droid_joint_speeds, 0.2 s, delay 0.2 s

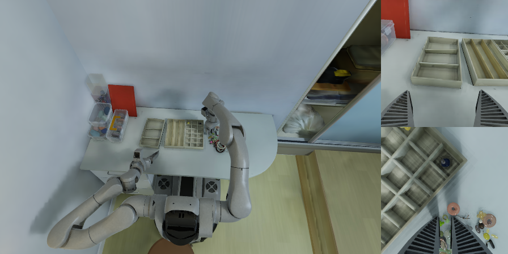R joints 36 0 -152 -55 108 -64 43, 582 -138 16, 0 0 -100, 68 -73 0, 20. L joints 155 56 -67 -168 -115 31 56, 374 258 68, 78 -4 -63, 0 -100 7, 119. Camera -165 -32 1220, 55 2 -84, 6 -100 1

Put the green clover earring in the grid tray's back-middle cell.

[0.00, -0.01, 0.00, 0.00, -0.01, 0.01, 0.00, 0.91, 0.00, 0.00, 0.00, 0.00, 0.00, 0.00, 0.00, 0.01]
